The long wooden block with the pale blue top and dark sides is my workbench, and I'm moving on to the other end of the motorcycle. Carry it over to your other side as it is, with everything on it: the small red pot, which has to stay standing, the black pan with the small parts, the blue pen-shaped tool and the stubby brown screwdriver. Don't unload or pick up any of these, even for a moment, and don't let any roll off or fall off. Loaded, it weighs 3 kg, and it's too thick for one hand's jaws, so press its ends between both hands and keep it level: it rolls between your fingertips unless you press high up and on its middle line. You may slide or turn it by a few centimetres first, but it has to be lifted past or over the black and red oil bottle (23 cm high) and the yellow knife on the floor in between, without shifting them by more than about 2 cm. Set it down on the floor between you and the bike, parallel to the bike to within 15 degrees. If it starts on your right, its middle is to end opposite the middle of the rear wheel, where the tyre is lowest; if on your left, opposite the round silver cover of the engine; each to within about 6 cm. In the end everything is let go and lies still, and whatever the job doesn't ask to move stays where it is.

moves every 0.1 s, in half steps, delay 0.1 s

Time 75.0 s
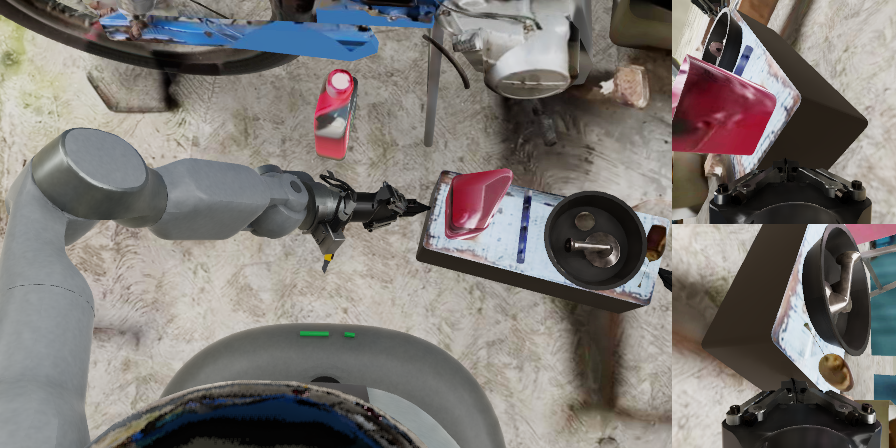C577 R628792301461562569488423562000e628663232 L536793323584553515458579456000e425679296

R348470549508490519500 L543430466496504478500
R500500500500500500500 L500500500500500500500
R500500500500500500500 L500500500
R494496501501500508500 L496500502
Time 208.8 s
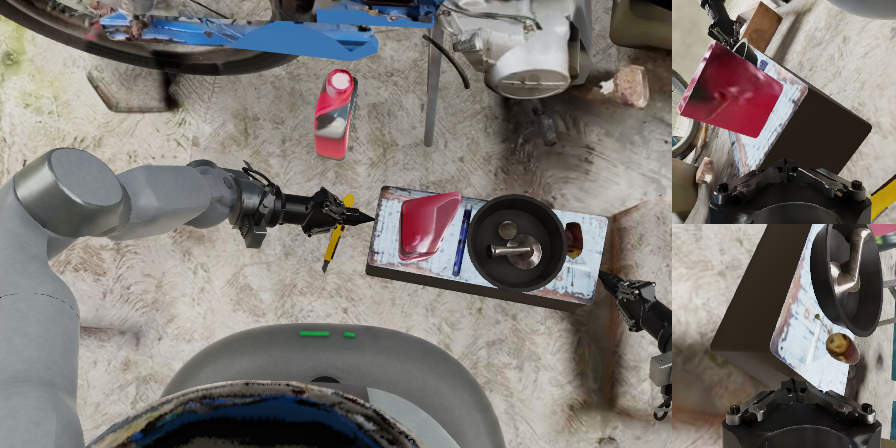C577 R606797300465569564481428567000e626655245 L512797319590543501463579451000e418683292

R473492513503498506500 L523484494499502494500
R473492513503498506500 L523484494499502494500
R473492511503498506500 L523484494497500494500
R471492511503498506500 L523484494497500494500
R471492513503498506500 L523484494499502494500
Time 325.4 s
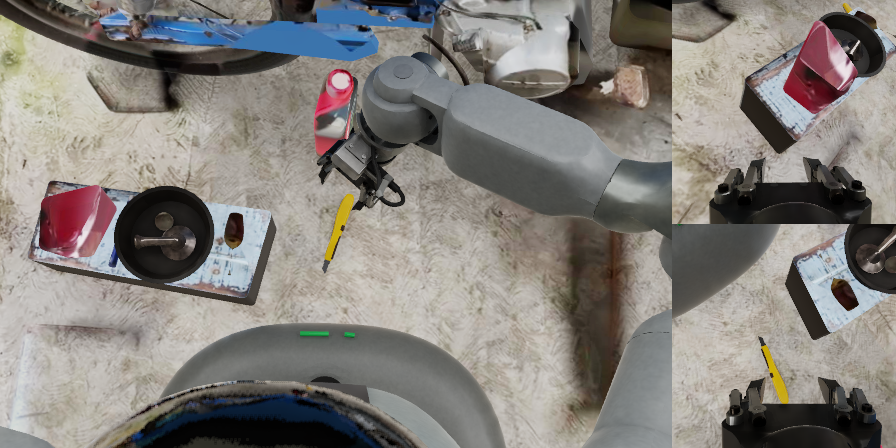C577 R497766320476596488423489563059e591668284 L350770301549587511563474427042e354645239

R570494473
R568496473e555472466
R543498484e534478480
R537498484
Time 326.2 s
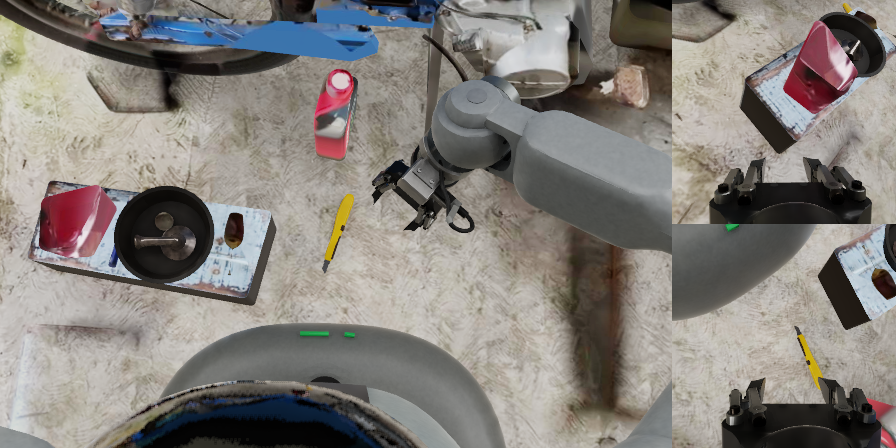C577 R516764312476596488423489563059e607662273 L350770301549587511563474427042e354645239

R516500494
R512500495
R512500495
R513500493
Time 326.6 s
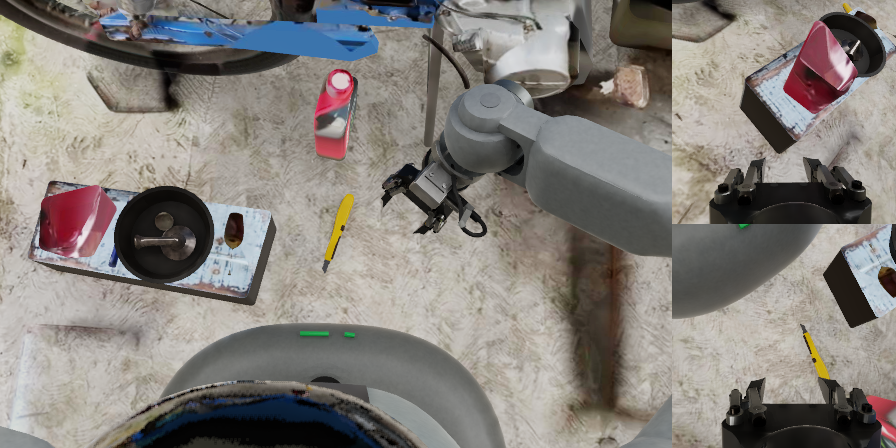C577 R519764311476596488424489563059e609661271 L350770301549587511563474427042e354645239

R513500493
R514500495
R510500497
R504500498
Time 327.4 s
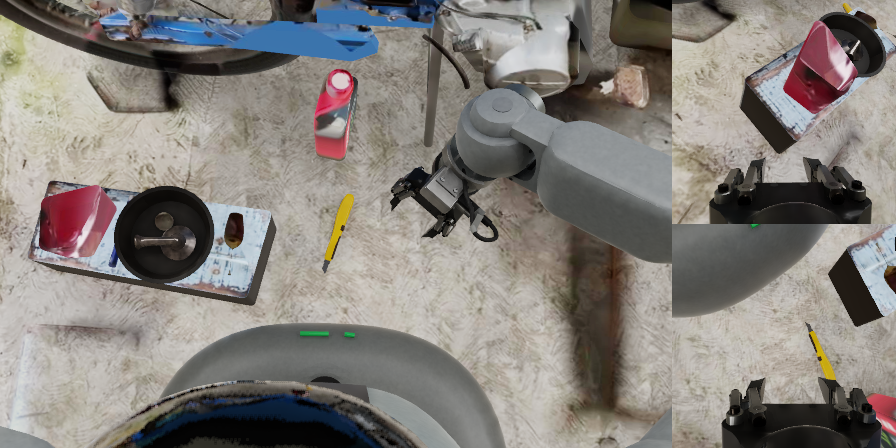C577 R522763310476596488423489563059e611660269 L350770301549587511563474427042e354645239

hold
hold
hold
hold
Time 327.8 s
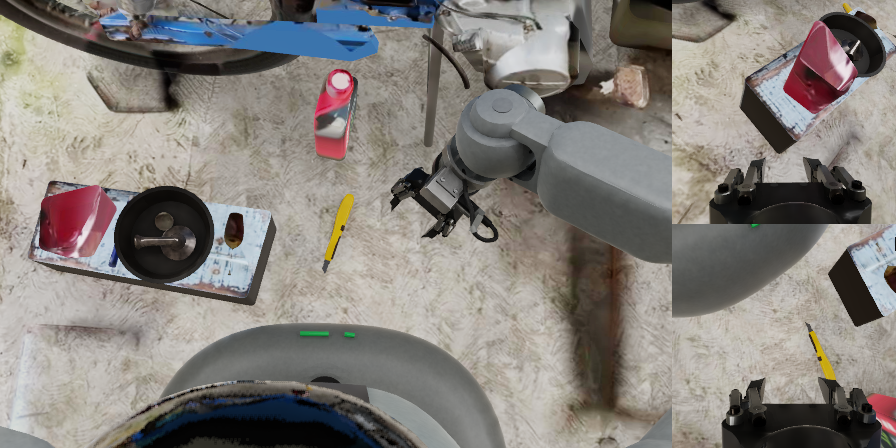C577 R522763309476596488423489563059e611660269 L350770301549587511563474427042e354645239

hold
hold
hold
hold
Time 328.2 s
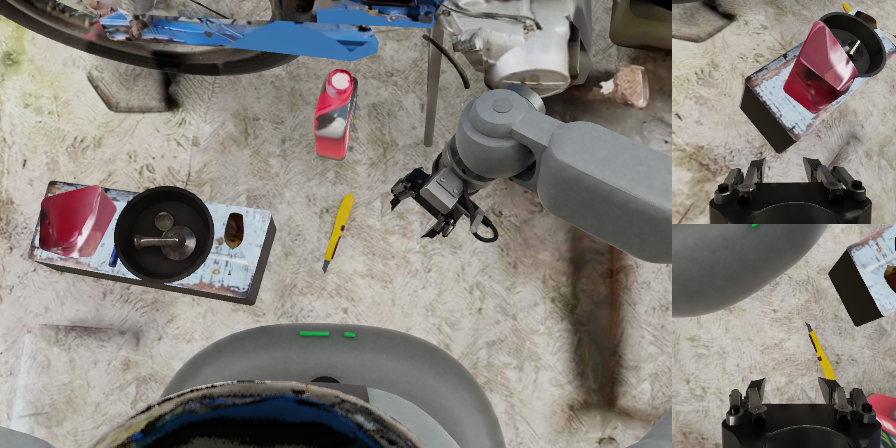C577 R522763309476596488423489563059e611660269 L350770301549587511563474427042e354645239

hold
hold
hold
hold
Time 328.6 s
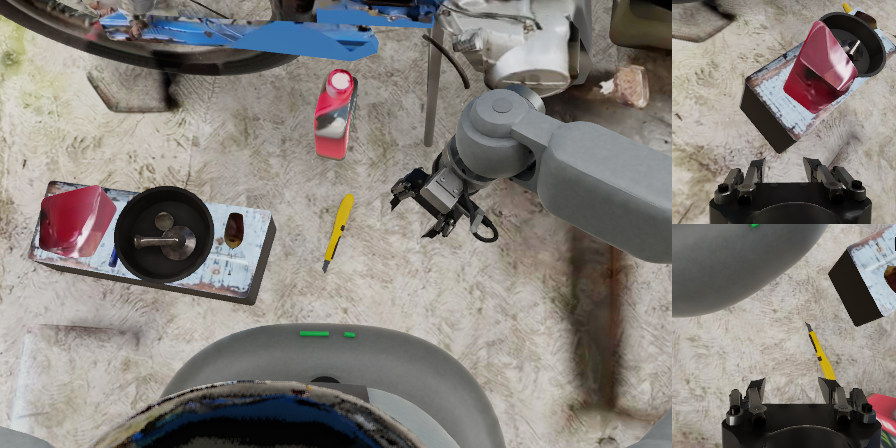C577 R522763309476596488423489563059e611660269 L350770301549587511563474427042e354645239

done
